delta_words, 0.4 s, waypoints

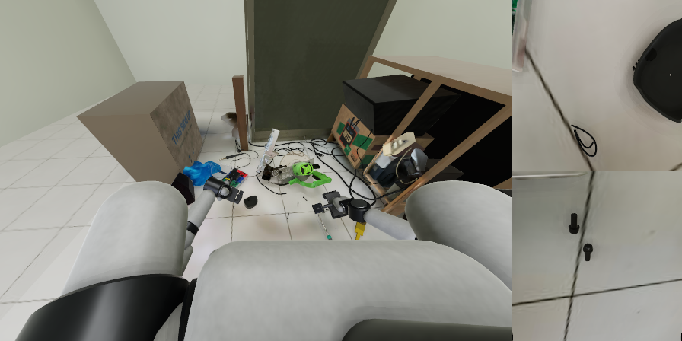R 388 661 389, 16 91 38, -24 -34 91, 77. L -119 640 447, 22 87 44, 90 0 -44, 89. Base. Camera 771, 0 71 70, 100 0 0

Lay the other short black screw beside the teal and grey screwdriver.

R left 3 up 4 near 4 tipaway 0 open 13 L right 0 open 1 B500500500
